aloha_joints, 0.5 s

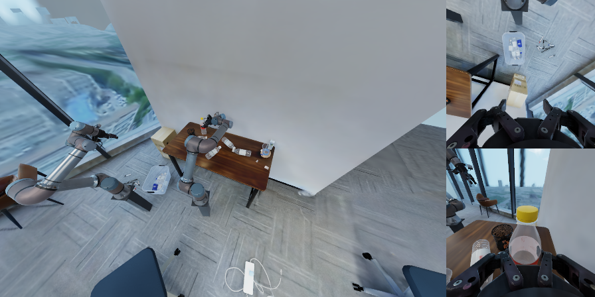R joints 70 -53 58 -76 -33 69, 775 -325 140, 13 84 -53, 99 -16 0, 62. L joints 72 -127 111 -101 -82 -16, 370 469 261, 48 0 -88, -2 100 -1, 87. Camera -422 -669 1125, 65 5 -76, 7 -100 0
[1.264, -2.210, 1.936, -1.771, -1.428, -0.285, 1.00, 1.213, -0.927, 1.006, -1.335, -0.584, 1.211, 0.71]

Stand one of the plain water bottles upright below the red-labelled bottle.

[1.264, -2.210, 1.936, -1.771, -1.428, -0.285, 1.00, 1.186, -0.925, 0.955, -1.249, -0.593, 1.166, 0.94]
